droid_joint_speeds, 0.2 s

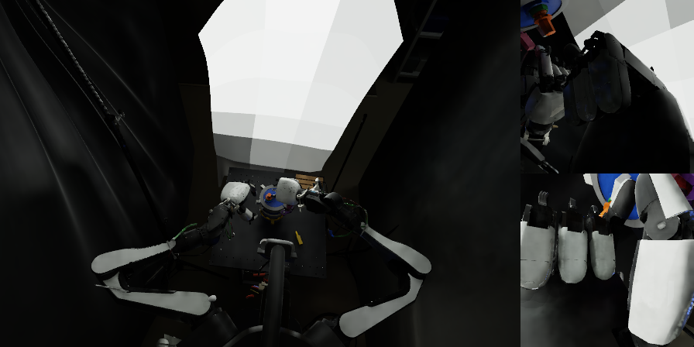R joints 3 -64 56 20 -28 -132, 469 -51 182, 3 1 -100, -28 -96 -2, 4, tips 39 87 65, 40 57 69, 22 74 4, 36 74 -10, 49 73 -28. L joints 8 -35 25 -85 -41 125, 397 92 216, 18 -72 -67, 98 10 15, 64, tips 22 -115 86, 21 -25 88, 23 -73 23, 40 -70 13, 57 -68 2. Camera -108 38 1168, 56 4 -83, 11 -99 3

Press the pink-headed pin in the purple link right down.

[0.03, -0.01, 0.00, -0.02, -0.03, 0.03, 0.98, 0.000, 0.000, 0.000, 0.000, 0.000, 0.000, 0.000, 0.000, 0.000, 0.000, 0.000, 0.000, 0.000, 0.000, 0.000, 0.00, 0.00, 0.00, 0.00, 0.00, 0.00, 0.26, 0.000, 0.000, 0.000, 0.000, 0.000, 0.000, 0.000, 0.000, 0.000, 0.000, 0.000, 0.000, 0.000, 0.000, 0.000]
